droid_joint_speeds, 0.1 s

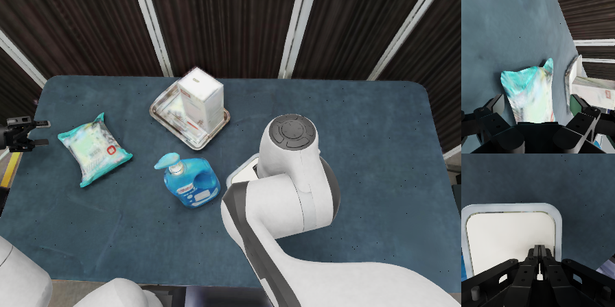R joints 1 -27 28 -160 16 135 18, 318 -91 183, 0 -3 -100, -74 -68 2, 1. L joints 43 46 11 -91 -58 96 7, 509 600 83, 40 -73 -56, 28 -48 83, 85. Camera 121 -3 892, 39 2 -92, 4 -100 -1

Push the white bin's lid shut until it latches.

[0.03, -0.37, -0.11, 0.16, -0.01, -0.51, 0.01, 1.00, 0.00, 0.00, 0.00, 0.00, 0.00, 0.00, 0.00, 0.00]
